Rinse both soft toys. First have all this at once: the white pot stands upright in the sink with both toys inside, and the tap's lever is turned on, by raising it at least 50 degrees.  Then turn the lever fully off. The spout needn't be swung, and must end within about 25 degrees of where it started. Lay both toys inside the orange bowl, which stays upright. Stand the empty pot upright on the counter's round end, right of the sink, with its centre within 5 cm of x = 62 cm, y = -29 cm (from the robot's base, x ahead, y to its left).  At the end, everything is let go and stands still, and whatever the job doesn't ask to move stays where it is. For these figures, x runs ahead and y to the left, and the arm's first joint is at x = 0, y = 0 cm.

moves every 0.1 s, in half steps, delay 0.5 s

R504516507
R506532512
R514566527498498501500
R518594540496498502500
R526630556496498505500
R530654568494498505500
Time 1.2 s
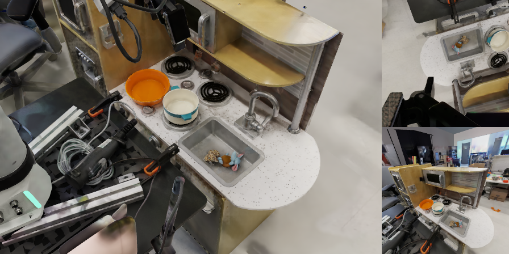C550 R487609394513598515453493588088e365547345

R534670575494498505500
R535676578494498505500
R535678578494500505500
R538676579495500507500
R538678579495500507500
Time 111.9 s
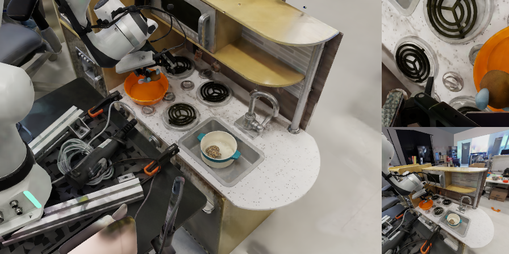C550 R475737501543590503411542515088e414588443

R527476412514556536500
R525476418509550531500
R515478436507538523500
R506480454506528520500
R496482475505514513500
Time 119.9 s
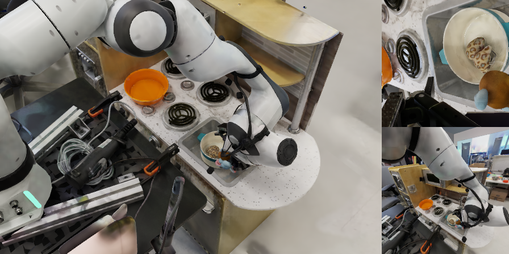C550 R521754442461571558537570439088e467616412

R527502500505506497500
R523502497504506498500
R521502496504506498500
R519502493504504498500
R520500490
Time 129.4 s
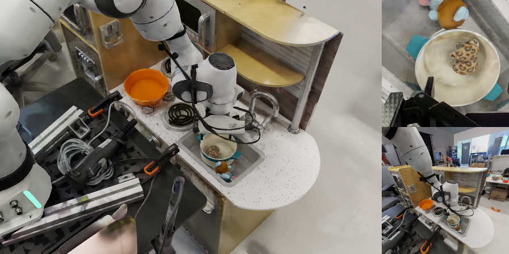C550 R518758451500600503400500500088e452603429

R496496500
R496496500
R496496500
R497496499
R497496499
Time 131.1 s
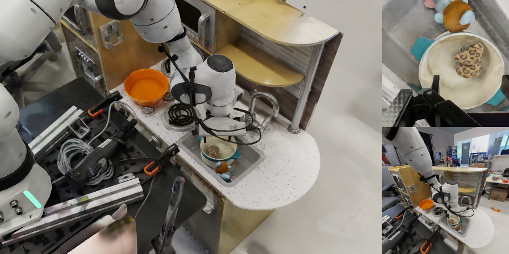C550 R519759450503600503400503497075e452604429

R510584506
R513580507
R514572506
R515564508
R515550508
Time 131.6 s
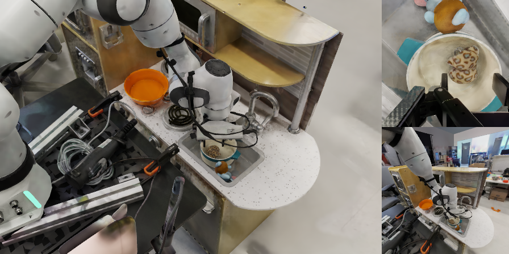C550 R516765450501600501400501495058e452609430

R513536509
R513528507498504501460
R512522505498504501460
R509522504498504501460
R507522501499504503460
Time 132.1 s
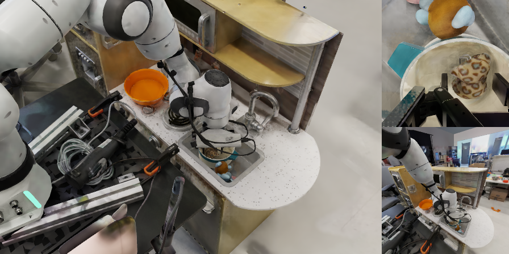C550 R516775450500600501400500495058e453617430

R506520499499504503464
R504516500499502503465
R504512500498502501465
R502514499500502500465
R499512498
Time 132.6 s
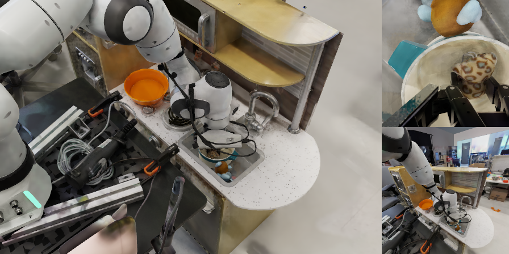C550 R517776451501600501400501496035e453620430

R499512498
R499512498
R499512498
R499512498
R499512498
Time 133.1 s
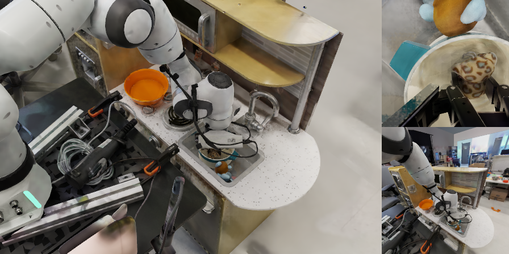C550 R518777451500600501400500497035e453621429

R499512498
R499512498
R499512498
R499512498
R499512498
R499492498
R499472498
R498442496
R495412496
R486376487
R474348480
R444336491497508504490
R415336505499518507490
R378356533501534511490
R352376553505546513490
R340394566506554512490
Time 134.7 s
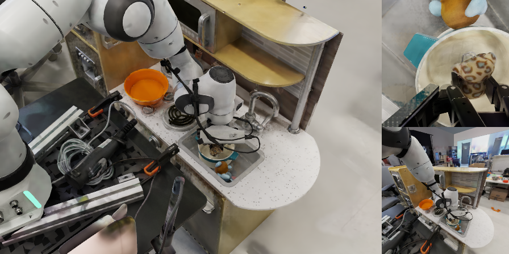C550 R520770453501600502400501498035e453615429

R339404568507558514490
R342414574507560514490
R349418579509562513490
R358430586507558514490
R364442594507556514490
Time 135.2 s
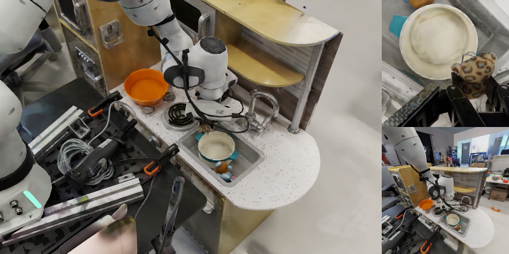C550 R508749461498600505401497515035e445594431

R376458597505552515490
R384470599505550515490
R404478589505542513490
R420482581506536512490
R443488560505528509490
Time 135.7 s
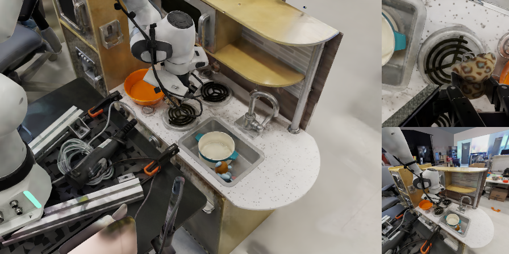C550 R483738481493599512414488549034e431583436

R461492542504522507490
R477496521501514506490
R486498507500510504490
R489496501499506503490
R490496498
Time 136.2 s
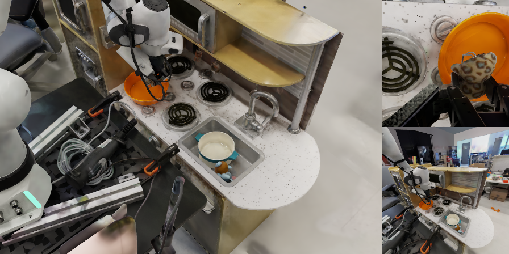C550 R464735500490598518431480570034e421582439

R492494497
R492494497
R492494497
R494494496
R495494496
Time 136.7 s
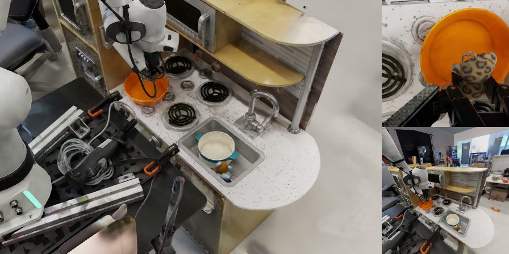C550 R461735504489597519437478574034e419583440

R499494494
R499496494
R499496494
R499496494
R497496495
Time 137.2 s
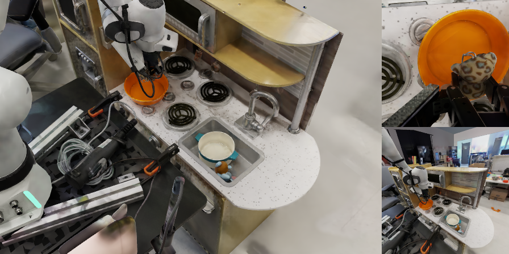C550 R460735505489597520438478575034e418583440

R498496496
R496494497
R497494499
R497494499
R498496501
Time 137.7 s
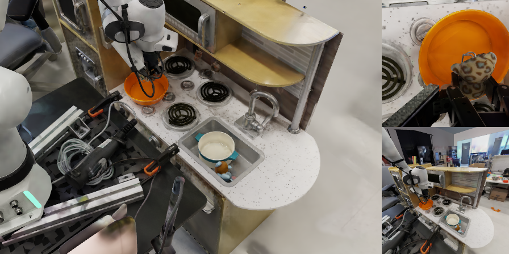C550 R460735504489597519438478575034e418583441

hold
hold
hold
hold
R508522498
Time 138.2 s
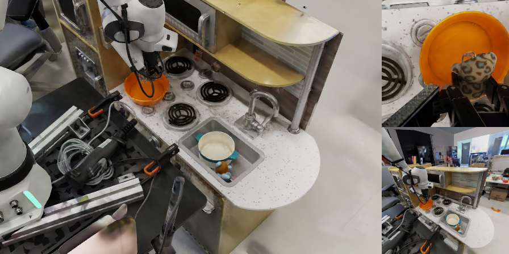C550 R460734504489597519438478575034e418583440

R515542495
R521572494
R527600495
R529604503
R529600512
R525586519506500495490
R521574523506500495490
R518554522506498495490
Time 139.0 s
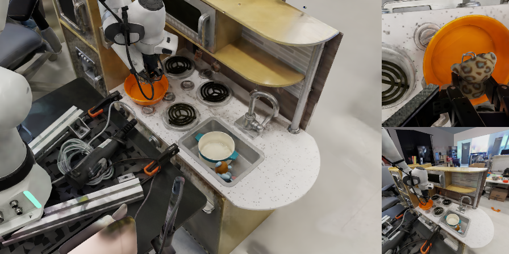C550 R460737502488598518438478576034e418584441

R520538521507498496490
R521528519507500496490
R520522517505500497490
R521520514504500495514
R518520513504500495514
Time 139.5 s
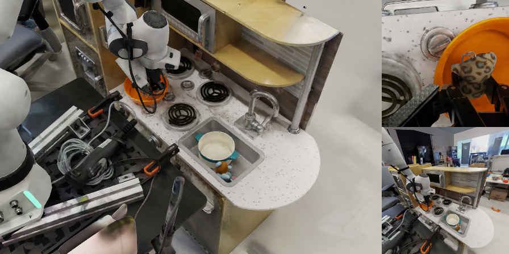C550 R461750500487598517438478576034e423594443

R513520509503500496514
R509516504502500499509
R506510504
R502502504
hold
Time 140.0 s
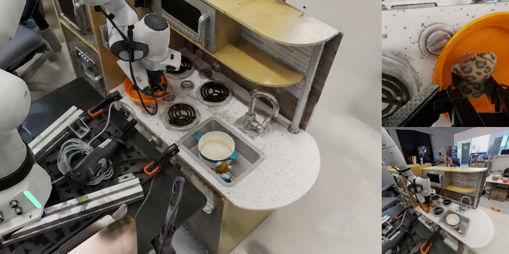C550 R462752502488597519438478575037e424596444

R498496501
R497496499
R498496496
R498496496
R498496496
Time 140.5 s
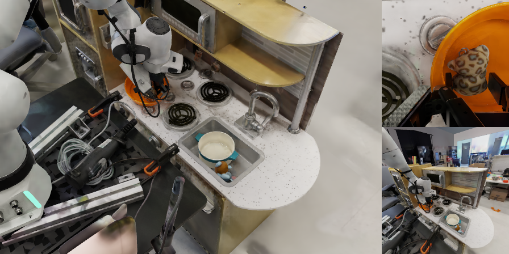C550 R463755503488597520438477575048e425599444

R498496496
R498496496
R498496496
R498496496
R498496496
R498476496
R498456496
R497418495
R498388492
R523390461494516501500
R545406430487530502500
R573442396483548502500
R591472375479560504500
R600492370478566505500
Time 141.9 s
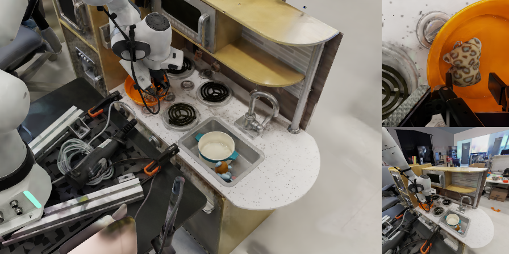C550 R464750504489597521438477575048e425596443

R604500373480570506500
R605508379480572506500
R607516385482572505500
R609538388483564502500
R609556393485554501500
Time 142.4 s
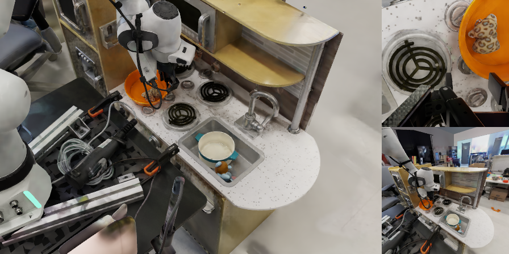C550 R478737491496598518457482588048e424584439

R606576404487546500500
R603590416491540500500
R593590435493534499500
R582584449496530500500
R565568469496522500500
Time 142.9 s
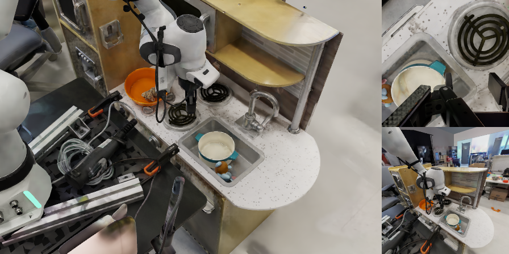C550 R498738467501600509498491600048e429586437

R550552484497518499500
R533534499498512501500
R521522510500508500500
R514514513
R511510512
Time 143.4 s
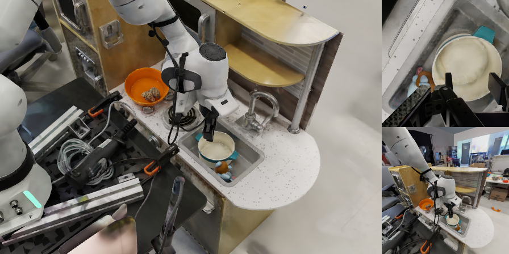C550 R514750450503600503520496598048e440597436

R509510509
R508510507
R507510505
R505508502
R504504500
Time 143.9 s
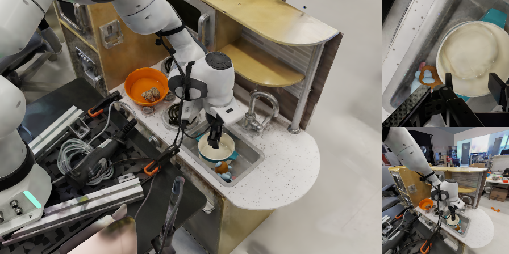C550 R518754448504600502525497597048e442603436

hold
hold
hold
R497498499
R496498500
